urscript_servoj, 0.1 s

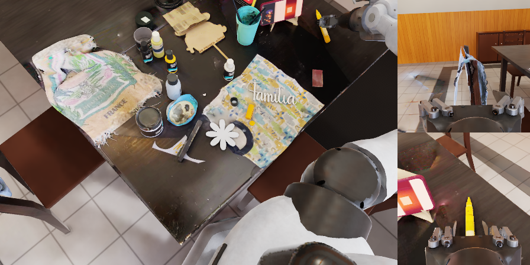R joints -152 35 100 79 104 -30 -3, 165 -864 21, 48 -43 -76, -76 -63 -12, 51. L joints 78 -44 -52 -121 -50 34 6, 538 329 180, 93 -27 -25, -28 -96 0, 90. Camera 137 9 876, 20 -32 -93, -85 -52 0
servoj([-2.6603, 0.6106, 1.7416, 1.3859, 1.8095, -0.5173, -0.0557]) # right
rq_move(111) # right
servoj([1.3560, -0.7633, -0.9111, -2.1131, -0.8676, 0.5897, 0.1109]) # left
rq_move(0) # left

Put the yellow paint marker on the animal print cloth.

servoj([-2.6584, 0.6088, 1.7251, 1.3852, 1.8090, -0.5025, -0.0585]) # right
rq_move(166) # right
